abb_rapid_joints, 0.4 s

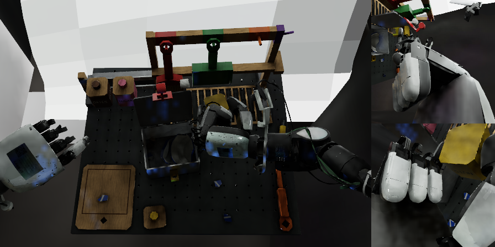R joints -32 -69 80 -71 53 -97, 531 -80 121, 65 13 -75, 22 -97 3, 47, tips 50 115 76, 54 44 81, 28 80 14, 41 79 -2, 54 79 -14. L joints 40 -23 52 42 -63 48, 396 211 221, 10 -49 -87, 38 -79 49, 61, tips 37 -118 76, 38 -31 80, 23 -73 15, 37 -72 0, 53 -72 -12. Camera 147 -12 851, 43 0 -90, -4 -100 -2
T_ROB_R: MoveAbsJ [-31.9,-69.2,79.8,-70.6,52.7,-97.3], vmax, fine, tool0;
T_ROB_R: g_MoveTo 47.0;
T_ROB_R: Set_thumb [50.0,114.9,75.8];
T_ROB_R: Set_index [53.8,43.8,80.7];
T_ROB_R: Set_middle [27.6,79.9,14.2];
T_ROB_R: Set_ring [40.7,78.9,-1.7];
T_ROB_R: Set_little [54.2,78.8,-14.0];
T_ROB_L: MoveAbsJ [39.8,-23.5,52.3,41.6,-63.1,47.8], vmax, fine, tool0;
T_ROB_L: g_MoveTo 61.0;
T_ROB_L: Set_thumb [37.1,-118.0,76.1];
T_ROB_L: Set_index [37.7,-31.2,79.6];
T_ROB_L: Set_middle [23.3,-72.7,15.0];
T_ROB_L: Set_ring [37.5,-72.4,0.4];
T_ROB_L: Set_little [52.5,-72.2,-12.1];

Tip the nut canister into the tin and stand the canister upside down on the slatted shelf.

T_ROB_R: MoveAbsJ [-36.0,-76.6,91.1,-65.9,59.3,-102.5], vmax, fine, tool0;
T_ROB_R: g_MoveTo 0.0;
T_ROB_R: Set_thumb [50.0,115.1,75.8];
T_ROB_L: g_MoveTo 66.8;
T_ROB_L: Set_thumb [37.2,-117.6,76.1];
T_ROB_L: Set_index [37.8,-31.9,79.5];
